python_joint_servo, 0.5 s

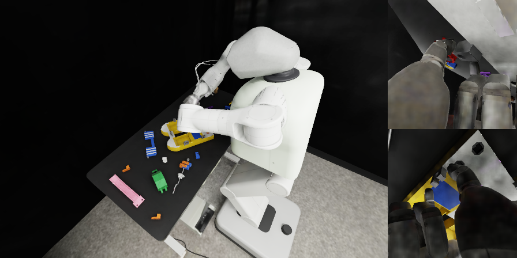R joints 109 -10 -73 69 -95 -30 4, 504 -123 66, 22 -14 -97, -56 -83 0, 41, tips -49 -72 199, -48 -124 200, -24 -79 96, -4 -83 91, 16 -88 80. L joints 87 -5 -42 68 -68 -20 6, 358 -137 53, -28 -41 -87, 83 -56 -1, 39, tips -46 71 198, -46 120 199, -25 76 100, -5 79 94, 14 83 85. Camera -22 656 935, 36 -57 -74, -84 -54 0
right.servo_j([1.899, -0.183, -1.270, 1.203, -1.652, -0.521, 0.073])
right.gripper.move(0.041)
right.move_thumb(-0.049, -0.072, 0.199)
right.move_index(-0.048, -0.124, 0.200)
right.move_middle(-0.024, -0.079, 0.096)
right.move_ring(-0.004, -0.083, 0.091)
right.move_little(0.016, -0.088, 0.080)
left.servo_j([1.510, -0.092, -0.737, 1.191, -1.180, -0.351, 0.103])
left.gripper.move(0.039)
left.move_thumb(-0.046, 0.071, 0.198)
left.move_index(-0.046, 0.120, 0.199)
left.move_middle(-0.025, 0.076, 0.100)
left.move_ring(-0.005, 0.079, 0.094)
left.move_little(0.014, 0.083, 0.085)

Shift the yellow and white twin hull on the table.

right.servo_j([1.873, -0.180, -1.270, 1.172, -1.652, -0.528, 0.079])
right.gripper.move(0.040)
left.servo_j([1.461, -0.098, -0.685, 1.163, -1.239, -0.325, 0.095])
